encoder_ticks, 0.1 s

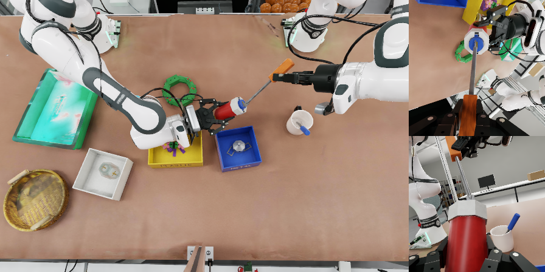R joints 3 59 46 -85 67 126 -118, 483 110 222, -34 94 -3, 92 32 -22, 53. L joints -55 5 48 -111 -54 85 -11, 447 250 387, -39 -74 -55, 41 -67 62, 21. Camera 860 33 1039, -32 -1 -95, 0 100 -1
2082,2718,2569,1076,2813,3479,707,53,1420,2102,2597,787,1439,3014,1924,21

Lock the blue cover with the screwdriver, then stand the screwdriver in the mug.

2087,2723,2567,1084,2813,3480,714,13,1420,2102,2596,786,1439,3014,1924,0
